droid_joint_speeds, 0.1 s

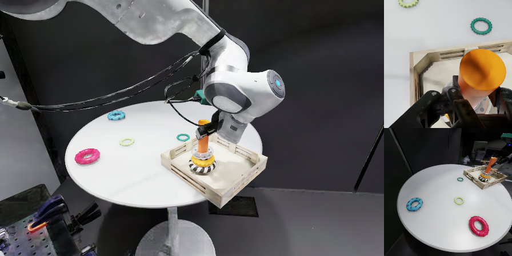R joints -13 40 -7 -92 52 109 54, 660 -53 149, 8 70 -71, 99 -15 -3, 39. Camera 179 -482 529, 62 62 -48, 72 -70 1

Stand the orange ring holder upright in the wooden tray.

[-0.03, 0.02, 0.04, 0.03, -0.04, -0.02, 0.02, 1.00]
